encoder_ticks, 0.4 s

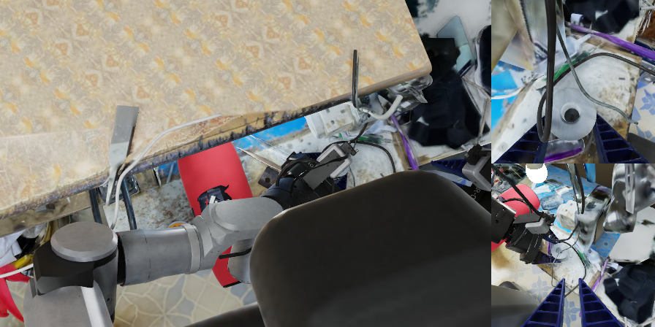R joints -13 -113 95 -144 91 39 45, 165 -262 202, 62 45 -64, 58 -81 0, 18. L joints -50 18 -97 -88 -10 34 23, 239 -161 12, 31 -68 -66, -91 -41 -1, 49. Camera 129 48 1107, 15 -5 -99, -33 -94 0
1896,757,3127,405,3080,2493,2561,18,1477,2257,944,1046,1933,2439,2311,49

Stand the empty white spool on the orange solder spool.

1896,757,3127,405,3080,2493,2561,18,1464,2264,944,1021,1950,2456,2314,38
